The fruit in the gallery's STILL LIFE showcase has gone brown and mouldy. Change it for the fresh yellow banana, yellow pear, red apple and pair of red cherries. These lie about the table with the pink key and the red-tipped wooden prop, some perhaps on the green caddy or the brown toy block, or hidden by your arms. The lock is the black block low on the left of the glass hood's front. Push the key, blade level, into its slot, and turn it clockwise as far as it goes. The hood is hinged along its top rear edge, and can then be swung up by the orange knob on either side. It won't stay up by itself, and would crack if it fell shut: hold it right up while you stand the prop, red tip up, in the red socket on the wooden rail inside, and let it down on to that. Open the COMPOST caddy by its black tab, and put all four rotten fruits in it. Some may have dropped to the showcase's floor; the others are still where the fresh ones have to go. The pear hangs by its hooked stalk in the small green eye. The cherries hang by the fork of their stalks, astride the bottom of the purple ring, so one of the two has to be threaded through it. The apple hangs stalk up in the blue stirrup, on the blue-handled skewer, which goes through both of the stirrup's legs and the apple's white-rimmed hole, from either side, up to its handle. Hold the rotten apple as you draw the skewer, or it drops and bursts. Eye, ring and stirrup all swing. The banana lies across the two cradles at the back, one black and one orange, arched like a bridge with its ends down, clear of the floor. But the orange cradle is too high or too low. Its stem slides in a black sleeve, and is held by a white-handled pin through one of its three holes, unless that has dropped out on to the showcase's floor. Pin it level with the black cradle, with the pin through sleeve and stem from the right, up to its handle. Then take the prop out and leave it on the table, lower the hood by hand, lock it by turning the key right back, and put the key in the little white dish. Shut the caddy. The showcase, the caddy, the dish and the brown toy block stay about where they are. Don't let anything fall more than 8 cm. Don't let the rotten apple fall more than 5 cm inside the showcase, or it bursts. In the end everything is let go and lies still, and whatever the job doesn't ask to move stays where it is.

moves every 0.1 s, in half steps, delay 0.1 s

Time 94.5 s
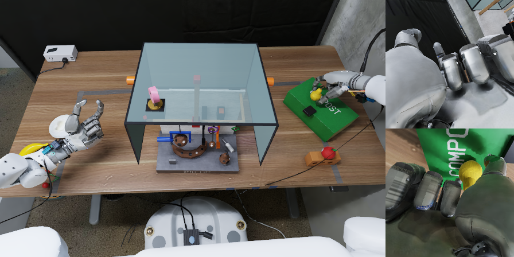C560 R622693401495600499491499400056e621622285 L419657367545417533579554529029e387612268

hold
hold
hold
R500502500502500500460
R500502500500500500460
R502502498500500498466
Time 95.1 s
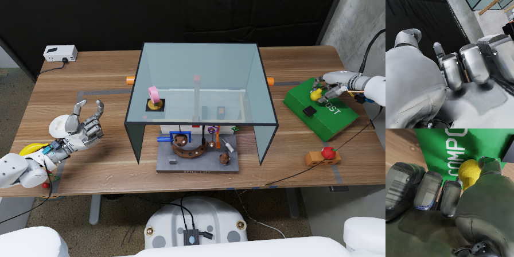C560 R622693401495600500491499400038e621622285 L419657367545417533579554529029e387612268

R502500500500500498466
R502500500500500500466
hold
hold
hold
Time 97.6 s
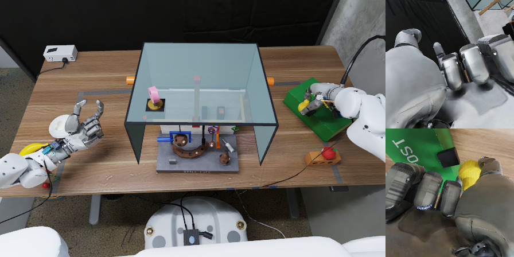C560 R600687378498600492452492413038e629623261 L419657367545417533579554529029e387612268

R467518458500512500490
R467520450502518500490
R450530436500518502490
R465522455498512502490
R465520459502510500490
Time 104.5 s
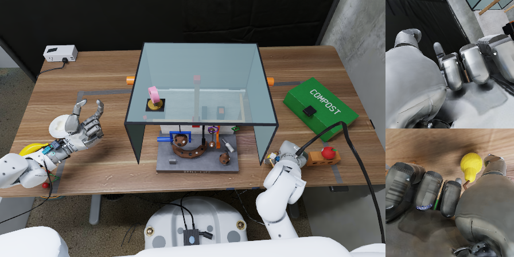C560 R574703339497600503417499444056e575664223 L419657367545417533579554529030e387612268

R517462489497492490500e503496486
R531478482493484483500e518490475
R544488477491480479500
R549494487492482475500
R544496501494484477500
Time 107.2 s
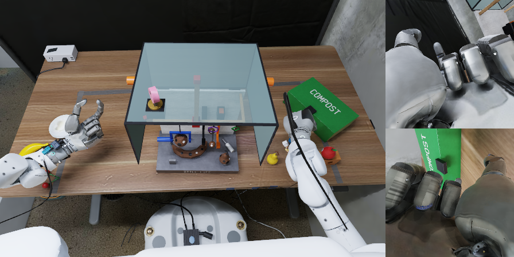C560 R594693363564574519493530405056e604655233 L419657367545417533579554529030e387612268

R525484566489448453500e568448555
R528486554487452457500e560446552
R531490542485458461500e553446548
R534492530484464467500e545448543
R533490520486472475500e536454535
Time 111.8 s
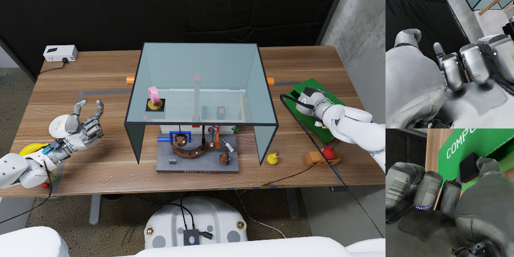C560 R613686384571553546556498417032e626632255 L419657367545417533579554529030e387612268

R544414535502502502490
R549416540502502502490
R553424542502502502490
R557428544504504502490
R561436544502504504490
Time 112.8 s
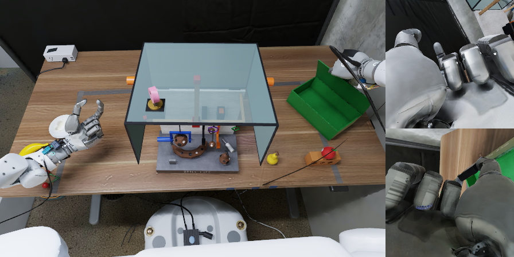C560 R638661401567560544556499417033e628615275 L419657367545417533579554529030e387612268

R559488542498502504490
R550498536498502504490
R536504527
R517508513496500504490
R511510509
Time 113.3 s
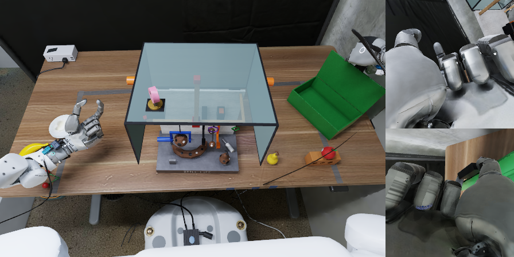C560 R650659409566562543555500416033e625610286 L419657367545417533579554529030e387612268

R513512509
R511514509
R510516507
R508516507496500502490
R506516504
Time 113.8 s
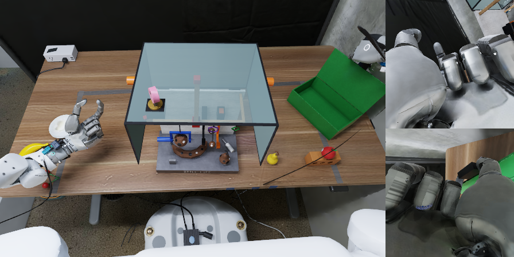C560 R654659412565562543555500416033e623608290 L419657367545417533579554529030e387612268

R504516504
R504516504496498504490
R500516502
R494514498
R492514495
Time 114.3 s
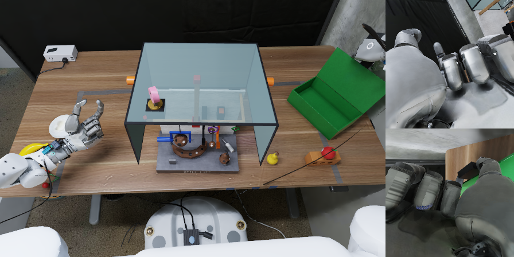C560 R656660414564564543555501416033e621606294 L419657367545417533579554529030e387612268

R492514495
R492514495
R492514495
R492514495
R492514495
R492514495
R492514495
R492514495
R492514495
R492514495
R492514495
R492514495496500500527
R492514495496498500527
R492514495496498500522
R492510497
R490510497
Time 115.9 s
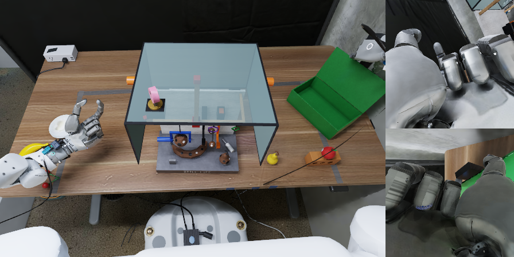C560 R656660413565563542555500416053e621606294 L419657367545417533579554529030e387612268

R490510497
R490510497
R490510497
R490510497
R490510497
R490510497
R490510497
R490510497
R490510497
R490510497
R490510497
R490510497
R490510497
R490510497
R490510497
R477496488
R461482479
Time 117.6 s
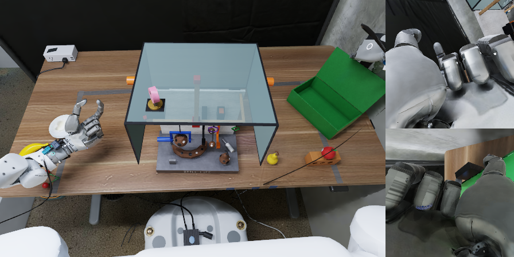C560 R655660412565564541554499416054e622606293 L419657367545417533579554529030e387612268

R458472475
R468464476
R462478471501502510500
R450498466499504518500
R474506476497502512500
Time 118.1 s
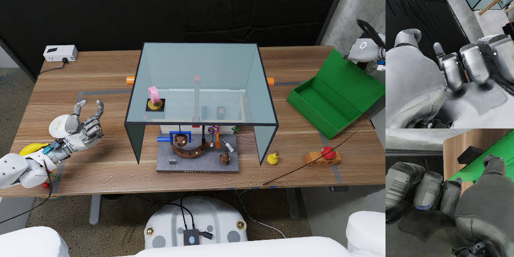C560 R642656405560570540554502416054e625610286 L419657367545417533579554529030e387612268

R471512480497502512500
R454514475497506520500
R446520470494504524500e508516474
R448524466492504524500e508512472
R456522465493506520500
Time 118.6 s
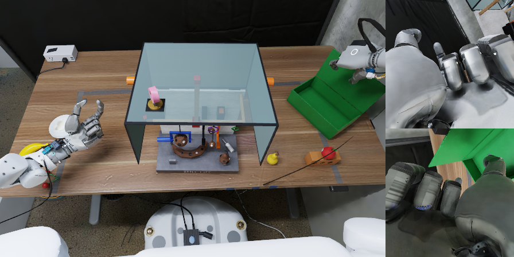C560 R631661399548580536552506415054e625615282 L419657367545417533579554529030e387612268

R454520469495506520500
R450522468494506522500
R446524466492506524500
R450522466492506524500
R450522468492506522500
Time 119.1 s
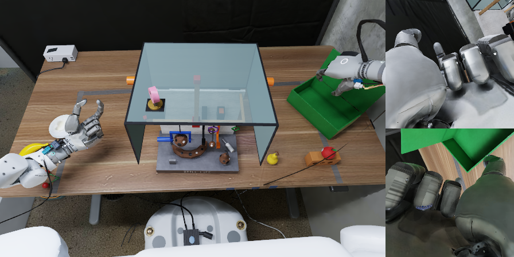C560 R617666391532590528546510412054e626621275 L419657367545417533579554529030e387612268

R448522466492506522500
R446522466492506522500
R448522466492506524500
R446522466492506524500
R448520466492506522500
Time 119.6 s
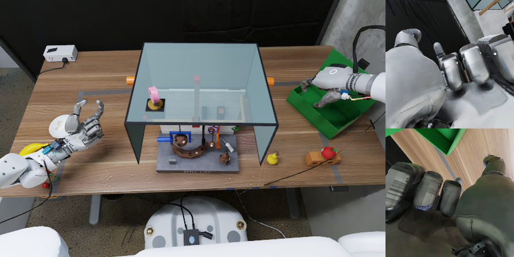C560 R601673381512597519539513409054e625629267 L419657367545417533579554529030e387612268

R446520464492506522500
R444520464492506524500
R446520464492506522500
R446520464492508522500
R444518464490508523500
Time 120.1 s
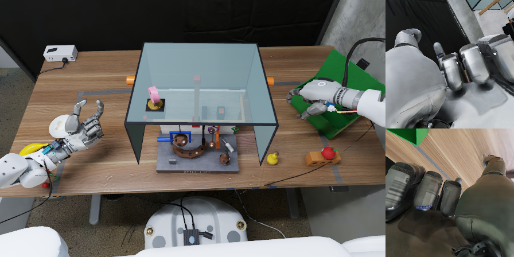C560 R587678373492599513531514406054e622637258 L419657367545417533579554529030e387612268

R444518464490506523500e491522463
R446518464492506522500
R445520462492506522500
R443518462492506524500
R444516464492508524500
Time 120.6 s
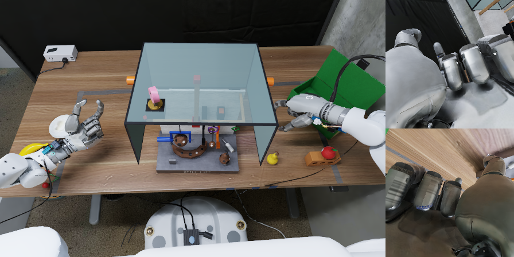C560 R572683363472596506524513404054e618644249 L419657367545417533579554529030e387612268

R445516462490508523500
R445516462490506521500
R445516462492506522500
R443516460492508524500
R443518458490508523500
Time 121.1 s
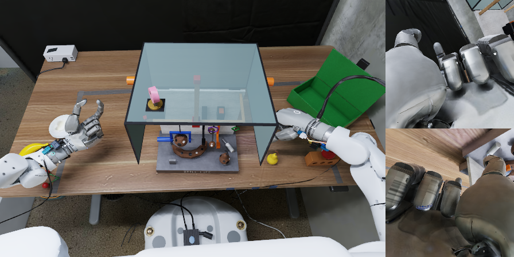C560 R559687355456590502516510402054e612650239 L419657367545417533579554529030e387612268

R443520458490508523500
R445520460490508521500
R451518460491508519500
R468510474495506514500
R477512480495506512500
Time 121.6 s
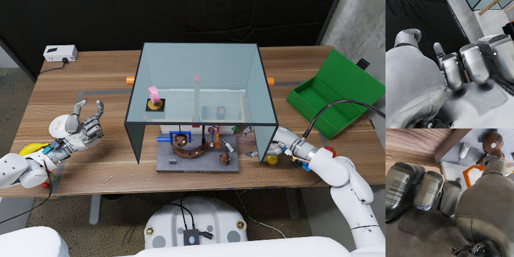C560 R545692344439579498508504400054e603655228 L419657367545417533579554529030e387612268

R481512483495506510500
R481512483495506508500
R485510487497504508500
R489506489498504506500
R493506491498504504500
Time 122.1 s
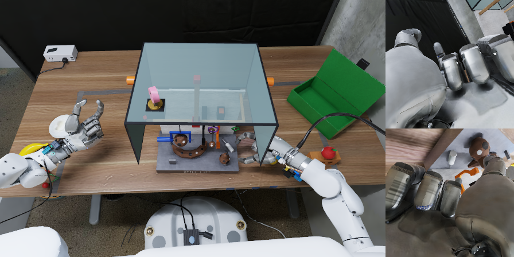C560 R540695340433575499504502400054e600656223 L419657367545417533579554529030e387612268

R492504493498504504500
R492504493498502504500
R492504493498502504500
R494504496498504504500
hold
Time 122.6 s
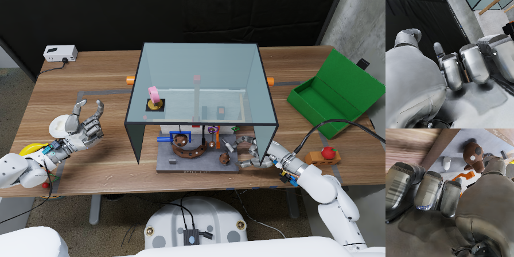C560 R538696338431572499502500400054e598656221 L419657367545417533579554529030e387612268

hold
R504496506
R504496506
R504498504
R502498502
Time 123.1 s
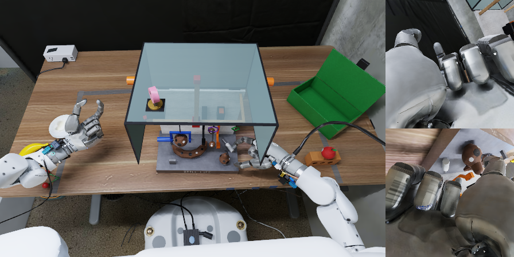C560 R538696337430571499501499400054e597656220 L419657367545417533579554529030e387612268

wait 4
R488514501
R476526500
R474524496
R476518496
R480516499
R480514499
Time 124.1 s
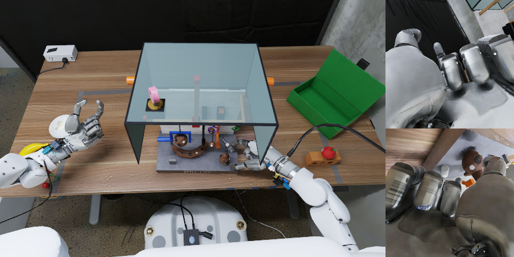C560 R534701338431572499501499400054e595657221 L419657367545417533579554529030e387612268

R486510499
R488508499
R488510499
R486510499
R486512497
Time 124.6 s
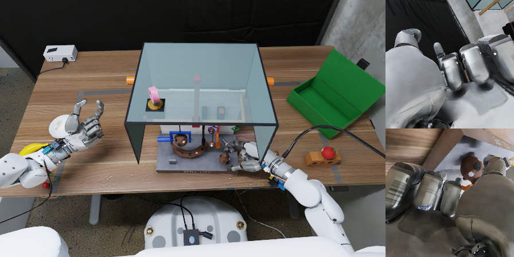C560 R531704338431572499501499400054e593658221 L419657367545417533579554529030e387612268

R488508497
R492504497
R496500500
hold
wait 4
R500500500500498500460
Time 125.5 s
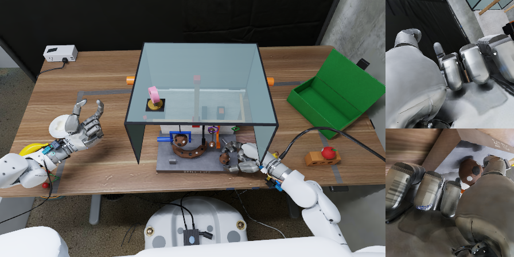C560 R529705338430572499501499400054e592659222 L419657367545417533579554529030e387612268

R500500500500498500460
R500500500500500500466
R500500500500500500466
R500500500500500500466
hold
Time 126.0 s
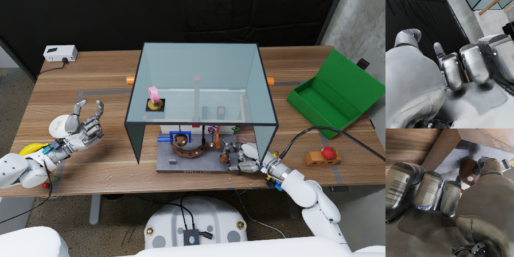C560 R529705338430572499501499400037e593658220 L419657367545417533579554529030e387612268

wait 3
R501482486
R500466474
R501464454
R502472440
R503478434
R505480436
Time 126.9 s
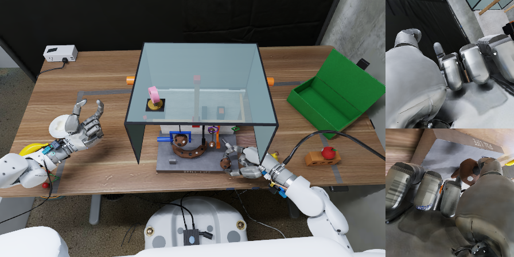C560 R529698329430572499502500400038e594655213 L419657367545417533579554529030e387612268

R533482464499498492490
R561486490497496486490
R558488506499496488490
R553490522499496488490
R556490532499496484490
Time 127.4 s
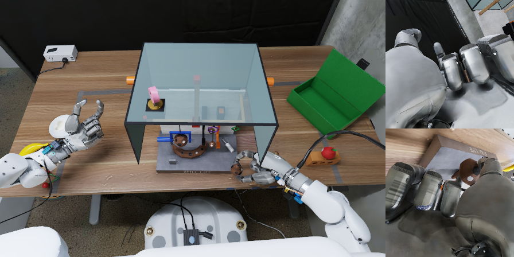C560 R539694323436577495505497400038e600649209 L419657367545417533579554529030e387612268

R567486545499496482490
R544488531499496488490
R542488535499498488490
R549488540497496486490
R561484550499496484490
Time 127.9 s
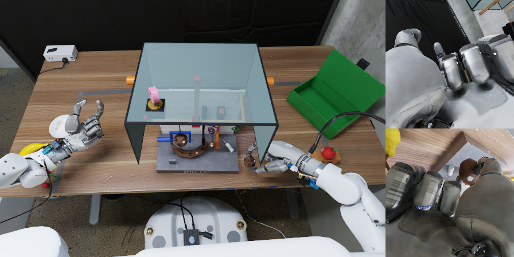C560 R550692331445583491508494400038e606648216 L419657367545417533579554529030e387612268

R540486537501498490490
R540488537501498488490
R549490542497496486490
R560484552497498484490
R541486537501500488490
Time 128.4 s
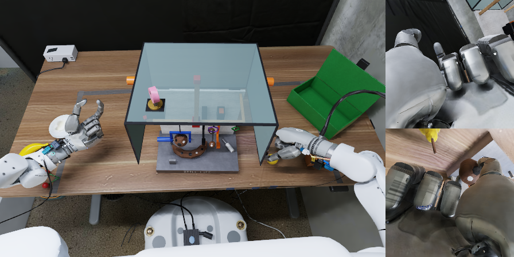C560 R563689341457589487510490401038e614646228 L419657367545417533579554529030e387612268

R542488535501498488490
R551496538497498486490
R563492547497498482490
R540492531499498488490
R540494531499498488490
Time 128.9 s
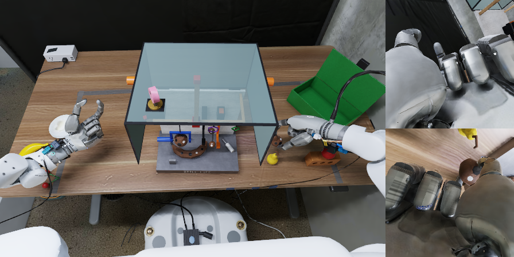C560 R574688349467593485510488401038e619642238 L419657367545417533579554529030e387612268

R552500532495498486490
R565496541495500482490
R542494529499500488490
R542494529499500488490
R554500530495500484490
